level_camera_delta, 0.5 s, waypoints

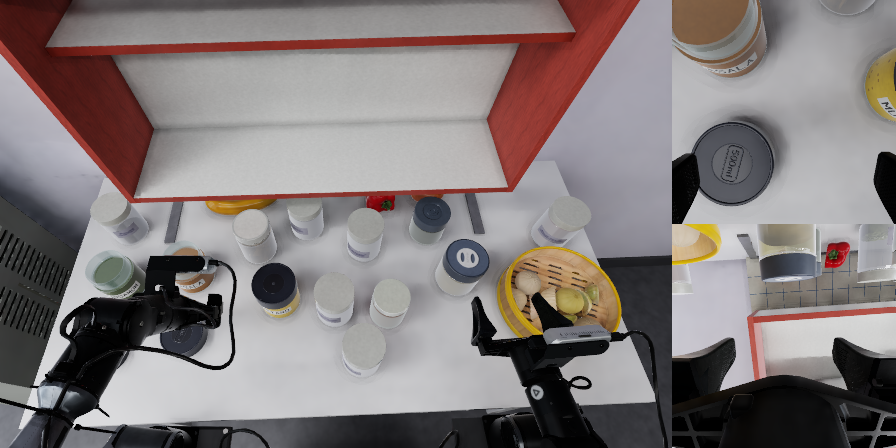R 280 616 208, -10 18 98, -99 -6 -9, 100. L -270 659 217, 3 93 38, 100 -2 -3, 98. Camera 803, -1 86 51, 100 1 0

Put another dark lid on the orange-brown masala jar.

L446549485491470500501
